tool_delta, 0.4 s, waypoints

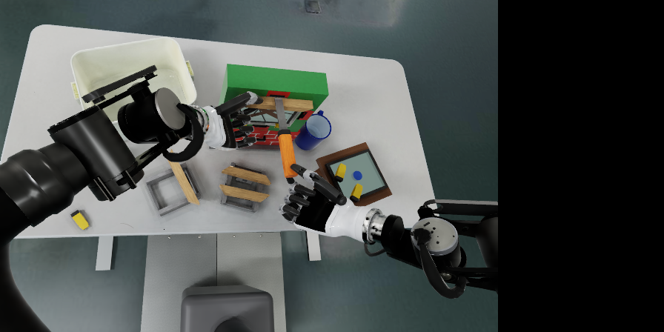R 174 487 164, -43 -2 90, -3 100 1, 18, tips -63 125 174, -72 166 192, -67 123 143, -86 121 132, -107 126 124. L 122 501 300, 76 -6 65, 0 100 9, 19, tips 31 116 190, 33 173 200, 40 128 150, 61 130 141, 82 136 135. Camera 748, 19 93 31, 98 -20 0

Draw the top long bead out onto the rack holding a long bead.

R503500507500499500482t500499500i500499500 L501500500500500500481
